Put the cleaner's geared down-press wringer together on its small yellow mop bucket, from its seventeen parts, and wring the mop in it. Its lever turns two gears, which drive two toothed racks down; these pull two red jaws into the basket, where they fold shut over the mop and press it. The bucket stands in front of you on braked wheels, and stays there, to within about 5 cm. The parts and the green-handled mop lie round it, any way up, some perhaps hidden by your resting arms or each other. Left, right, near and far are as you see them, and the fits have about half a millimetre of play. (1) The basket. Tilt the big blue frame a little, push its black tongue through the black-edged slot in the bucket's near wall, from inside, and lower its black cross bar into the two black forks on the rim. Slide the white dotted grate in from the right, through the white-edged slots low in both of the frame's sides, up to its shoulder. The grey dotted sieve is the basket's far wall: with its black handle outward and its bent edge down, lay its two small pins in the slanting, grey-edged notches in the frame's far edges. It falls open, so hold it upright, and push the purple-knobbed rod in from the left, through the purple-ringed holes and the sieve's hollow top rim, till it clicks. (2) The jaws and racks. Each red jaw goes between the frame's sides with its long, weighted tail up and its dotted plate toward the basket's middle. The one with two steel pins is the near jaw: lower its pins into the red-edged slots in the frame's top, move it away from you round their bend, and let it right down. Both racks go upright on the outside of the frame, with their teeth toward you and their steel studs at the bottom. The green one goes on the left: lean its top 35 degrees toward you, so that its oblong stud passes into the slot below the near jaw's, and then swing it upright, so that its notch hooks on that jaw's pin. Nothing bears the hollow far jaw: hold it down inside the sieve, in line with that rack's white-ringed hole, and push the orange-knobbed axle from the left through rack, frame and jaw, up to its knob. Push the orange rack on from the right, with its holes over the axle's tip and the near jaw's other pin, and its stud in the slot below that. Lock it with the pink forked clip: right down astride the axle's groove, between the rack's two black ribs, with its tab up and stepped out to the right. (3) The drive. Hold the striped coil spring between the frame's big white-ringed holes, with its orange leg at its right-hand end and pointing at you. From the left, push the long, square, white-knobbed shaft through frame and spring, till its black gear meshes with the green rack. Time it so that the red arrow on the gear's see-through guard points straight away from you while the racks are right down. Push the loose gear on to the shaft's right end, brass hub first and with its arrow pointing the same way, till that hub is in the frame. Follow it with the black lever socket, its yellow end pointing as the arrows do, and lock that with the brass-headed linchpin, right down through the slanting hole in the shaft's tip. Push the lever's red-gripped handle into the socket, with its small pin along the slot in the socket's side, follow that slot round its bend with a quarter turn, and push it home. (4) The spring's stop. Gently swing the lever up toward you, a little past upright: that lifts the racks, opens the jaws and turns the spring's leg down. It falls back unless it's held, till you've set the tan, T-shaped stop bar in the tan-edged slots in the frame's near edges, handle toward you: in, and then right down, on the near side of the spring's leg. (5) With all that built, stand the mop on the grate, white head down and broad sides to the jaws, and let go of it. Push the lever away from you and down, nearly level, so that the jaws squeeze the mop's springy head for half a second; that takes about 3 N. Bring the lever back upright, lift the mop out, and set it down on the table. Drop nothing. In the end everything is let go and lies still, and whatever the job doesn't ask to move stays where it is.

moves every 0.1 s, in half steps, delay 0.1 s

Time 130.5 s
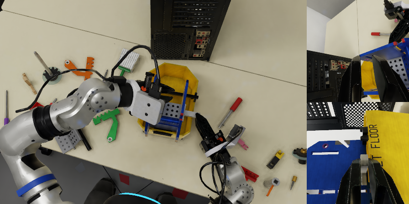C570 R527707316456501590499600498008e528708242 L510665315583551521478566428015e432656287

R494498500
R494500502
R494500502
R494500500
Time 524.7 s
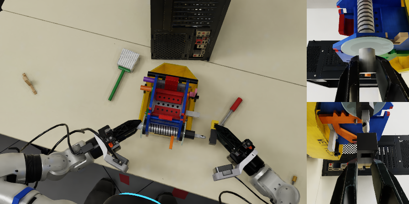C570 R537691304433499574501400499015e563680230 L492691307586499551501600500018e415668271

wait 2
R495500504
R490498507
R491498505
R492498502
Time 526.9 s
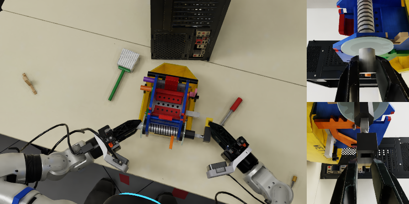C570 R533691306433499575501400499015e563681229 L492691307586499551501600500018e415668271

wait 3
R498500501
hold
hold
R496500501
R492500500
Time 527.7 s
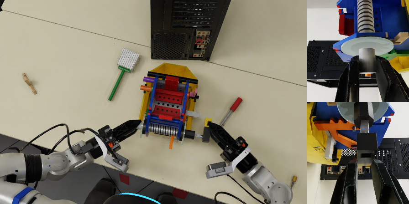C570 R533691306433499574501400499015e563681229 L492691307586499551501600500018e415668271

R490500501
R490500503
R490500503
R492500502
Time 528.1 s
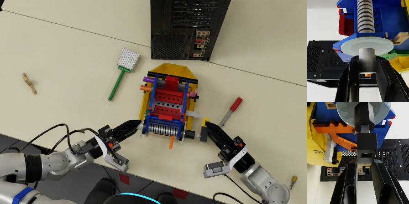C570 R531691306433499574501400499015e563681229 L492691307586499551501600500018e415668271

R492500502
R490500503
R492500502
hold
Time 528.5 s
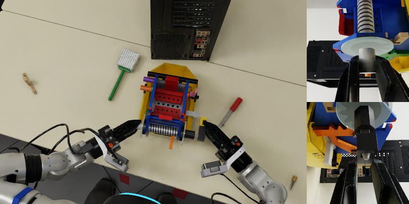C570 R530691306433499574501400499015e562682229 L492691307586499551501600500018e415668271

hold
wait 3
R498500499
R494500500 L502500499
R490500501 L504500499
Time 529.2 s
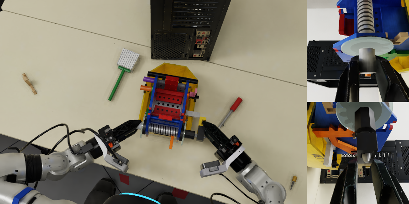C570 R529691306433499574501400499015e562682229 L492691307586499551501600500018e415668271

R490500503 L504500499
R492500502 L504500499
R492500500 L504500499
R492500500 L503500497
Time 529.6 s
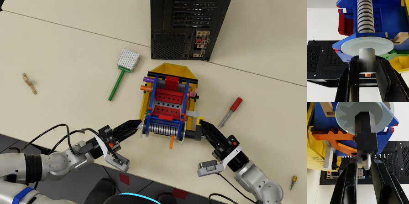C570 R528691307434499575501400499015e562682229 L492691307586499551501600500018e415668271

R492500500 L503500497
R492498500 L503500497
R491498498 L504500499
R491498498
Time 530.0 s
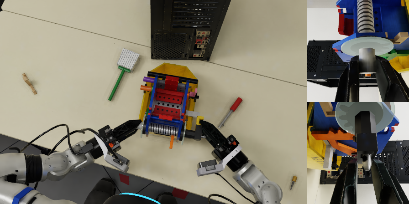C570 R528691307434499575501400499016e562682229 L492691307586499551501600500018e415668271

R491498498
R492498500
R491498498
R491500498
R491498498
R491498498
R492498500
R491498498
R491498498
R491498498
R492498500
R492498500
R496498499 L502500499
R499498498 L499500498
R498500499502498501518
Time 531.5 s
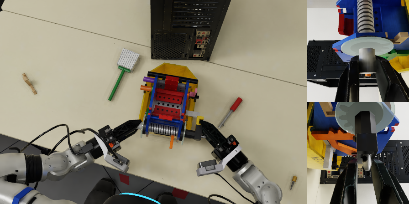C570 R528691307434499575501400499016e562682229 L492691307586499551501600500018e415668271

R498500499502498501518
R499500498502500499514
hold
hold
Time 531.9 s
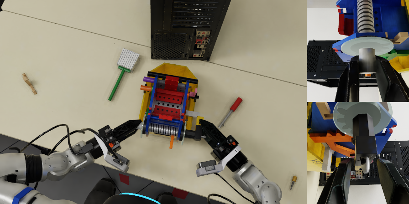C570 R528691307434497575503400499032e562683229 L492691307586499551501600500018e415668271

hold
hold
R509498493
R513498488
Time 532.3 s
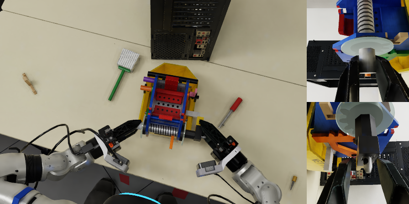C570 R528691306434498575502400499032e562682229 L492691307586499551501600500018e415668271

R528498467
R540500451
R548520457494498485500
R548538472488498472500
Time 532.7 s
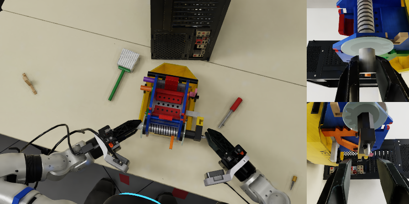C570 R533692300434500575500400500032e563679225 L492691307586499551501600500018e415668271

R545556483481498462500
R542562488478498460500
R540564489476500459500
R544568486476500459500
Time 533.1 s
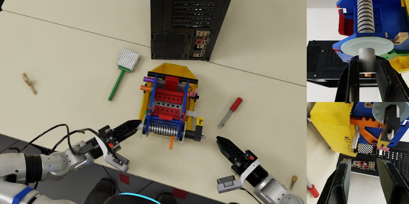C570 R540700297435521573479403508032e564675224 L492691307586499551501600500018e415668271

R548564484477500457500
R551560483477502457500
R557554480479502456500
R560550477479502456500
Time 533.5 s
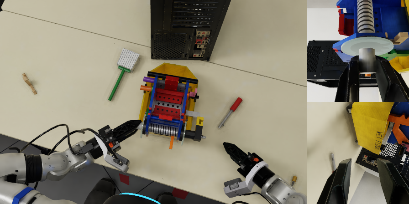C570 R548710295443545568455413520032e565672225 L492691307586499551501600500018e415668271

R566544475481504455500
R569540472481504455500
R573532471485504454500
R574528467483504455500
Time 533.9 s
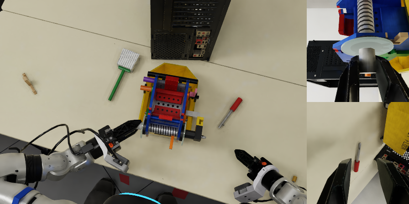C570 R558716291458565563435430528032e565669224 L492691307586499551501600500018e415668271

R579520463484506452500
R578518459483506455500
R582512458485506454500
R582506458486506456500
